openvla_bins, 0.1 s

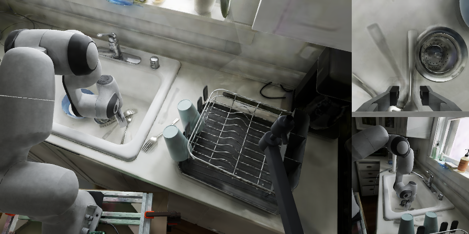R -293 -4 1177, -1 53 85, -48 -74 46, 33. Camera 848, 0 -51 -86

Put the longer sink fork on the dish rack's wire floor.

128 128 129 128 128 128 111
